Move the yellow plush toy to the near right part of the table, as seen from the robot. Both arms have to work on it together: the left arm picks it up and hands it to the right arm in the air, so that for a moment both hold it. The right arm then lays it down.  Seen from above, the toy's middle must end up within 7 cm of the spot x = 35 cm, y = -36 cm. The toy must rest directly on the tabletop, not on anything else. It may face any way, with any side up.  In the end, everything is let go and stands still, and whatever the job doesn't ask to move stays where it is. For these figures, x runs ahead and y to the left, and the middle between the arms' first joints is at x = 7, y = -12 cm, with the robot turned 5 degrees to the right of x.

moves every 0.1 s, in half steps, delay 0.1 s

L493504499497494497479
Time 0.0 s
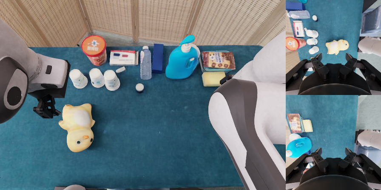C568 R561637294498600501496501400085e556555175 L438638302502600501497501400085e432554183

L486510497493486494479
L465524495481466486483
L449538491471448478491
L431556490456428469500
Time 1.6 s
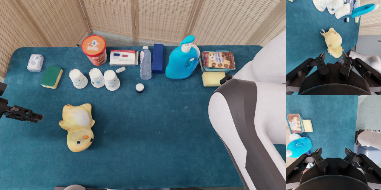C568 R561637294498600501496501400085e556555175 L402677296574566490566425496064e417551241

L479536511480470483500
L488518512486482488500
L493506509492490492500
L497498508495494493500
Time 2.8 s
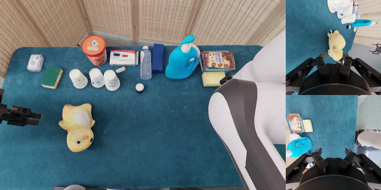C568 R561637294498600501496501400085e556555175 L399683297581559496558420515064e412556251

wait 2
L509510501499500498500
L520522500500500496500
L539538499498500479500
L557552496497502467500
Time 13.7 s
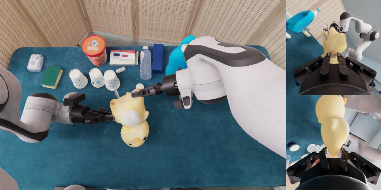C568 R495660317410542494465419452048e556550235 L474676299598482487478422442022e414573276

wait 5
L500498500500500500540
L500498500500500500540
L500498500500500500540
L500498500500500500533
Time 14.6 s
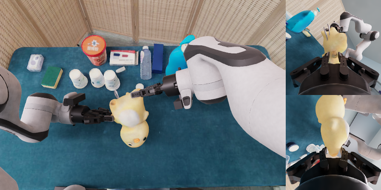C568 R495660316409541494466419452048e556550235 L474676299598482487478422442036e414573276

R502504504 L500498500500500500524
R505504507 L499498498500500500516
R506502508 L499500498500500500508
R507502510
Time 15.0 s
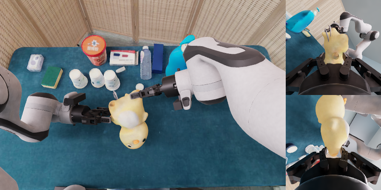C568 R494660315409541493467418453048e556550235 L475676299598482487478422442064e414573276

R507502510
R507502510
R506502508
R503500507
R500500506
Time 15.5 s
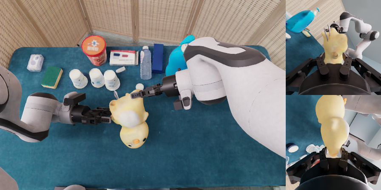C568 R495660316409542494466419453048e556550235 L475676299598482487478422442064e414573276

R500498504
R513498501 L477504501
R527500497 L454508504
R566506492496500495490 L421514507
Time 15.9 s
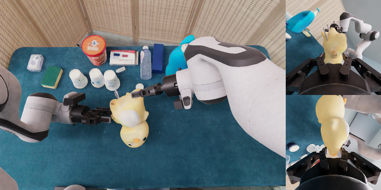C568 R495660317409542494465419453048e556550235 L474676299598482488478422442064e413573276

R600510484491502493490 L396520511
R638522477479508485490 L401522512
R660530472467512479490 L415524510
R662544466454518469490 L450522506
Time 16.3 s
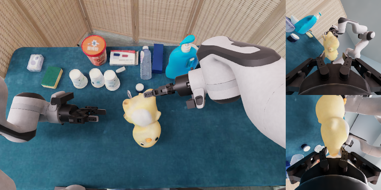C568 R510664317412548495458419459047e558550235 L461677301598483489480422441064e409574275

R655554465448520463490 L477518501498506496500
R640566467444522461490 L496514500498506496500
R634576474443522457490 L501512497499506498500
R622586481449520461490 L501510497499506498500
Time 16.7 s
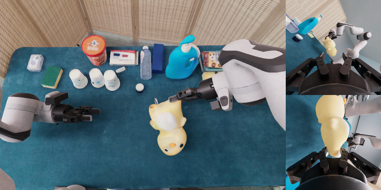C568 R535671313422562491440422485047e562550235 L456678301598483490480422441064e406577276

R616596486453516466490 L501510497500506500500
R599602488464510476490 L501510497
R584608488471506482490 L502508499
R561602491480502489490 L502504499
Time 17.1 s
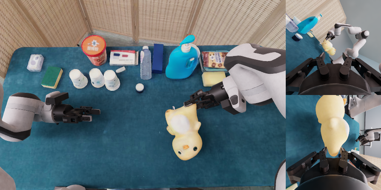C568 R551682311432572485427432507047e564552241 L456679301598482488479422442064e405577277

R543594493487500495490
R524574494492496497490
R512556497496494500490
R506534500499494503490
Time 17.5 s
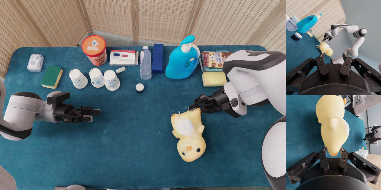C568 R558694310435574482424437514047e566556250 L456679301598482487478422442064e406578277

R503522501502494504490
R500514500502494504490
R499512498502494504490
R499512498502494504490
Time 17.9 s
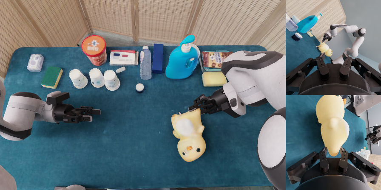C568 R558696310436574481424437515047e566557252 L456679301598482487478422442064e406578277

R498512496502494504490
R498512496502494504490
R497510499
R497506499
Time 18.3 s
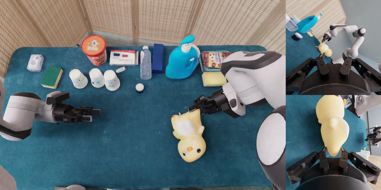C568 R558697310436574480424437513047e566558253 L456679301598482487478422442064e406578277

hold
hold
hold
hold
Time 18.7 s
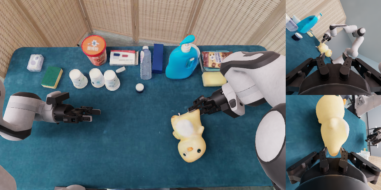C568 R558698310435573480424436512047e566559254 L456679301598482487478422442064e406578277

hold
hold
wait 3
R500498500501502502523
R500498500501502502523
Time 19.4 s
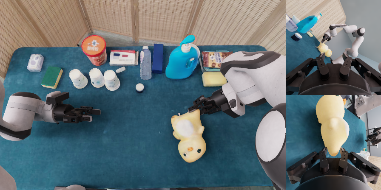C568 R558697310435573480424436512047e566559254 L456679301598482487478422442064e406578277

R500498500500500500523
R500498500500500500516
R500500500500500500508
hold
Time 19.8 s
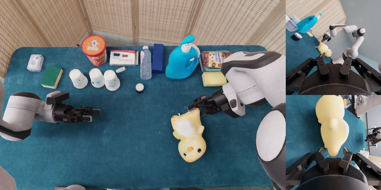C568 R558697310435573480425436512070e566559254 L456679301598482487478422442064e406578277

hold
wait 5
R507490501500500500515
R515480505500500500515
R532456508500500500511
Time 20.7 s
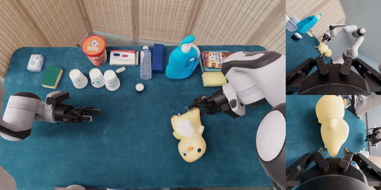C568 R558697310434573480425435512078e566558254 L456679301598482487478422442064e406578277

R547432513
R555412512
R556398509
R550396505498500494500
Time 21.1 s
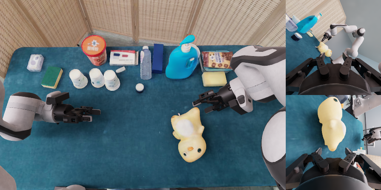C568 R563690313433572481426433511085e568557252 L456679301598482487478422442064e406578277

R542398502495500493500
R531420496495500493500
R521440493492500492500
R512466488492500492500
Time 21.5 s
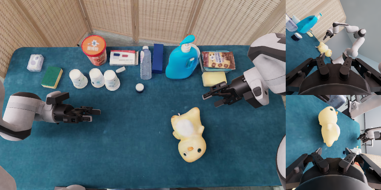C568 R569677315432572482426433510085e569554245 L456679301598482487478422442064e406578277

R510482487492500492500
R507492486492500492500
R507494486492500492500
R507494486492500492500
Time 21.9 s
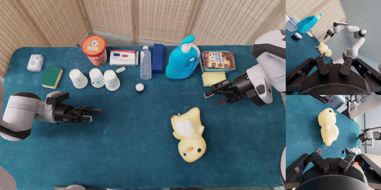C568 R570674315433572482426433510085e568554244 L456679301598482487478422442064e406578277

R507494486493500494500
R504492490496500495500
R501492493
R500492496
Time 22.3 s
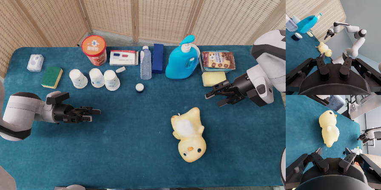C568 R570674314434573480425435511085e568553243 L456679301598482487478422442064e406578277

R498496496
hold
R497504497
R498504496
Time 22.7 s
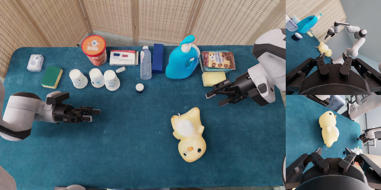C568 R571673314435573480424436512085e568553242 L456679301598482487478422442064e406578277

R498504496
R499504498
hold
hold
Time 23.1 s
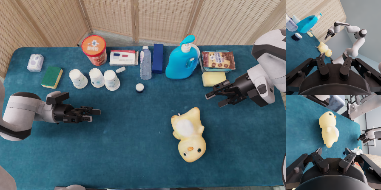C568 R570673313435573480424436512085e568553242 L456679301598482487478422442064e406578277

hold
hold
hold
hold
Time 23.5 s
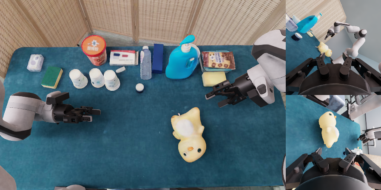C568 R570673313435573480424436512085e568553242 L456679301598482487478422442064e406578277

hold
hold
hold
hold
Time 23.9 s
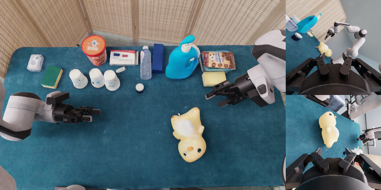C568 R570673313435573480425436512085e568553242 L456679301598482487478422442064e406578277

hold
hold
hold
hold
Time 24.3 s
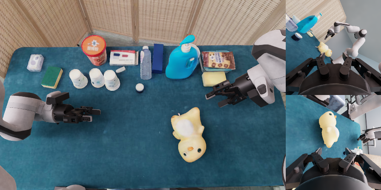C568 R571674313435573480424436512085e568553242 L456679301598482487478422442064e406578277

done
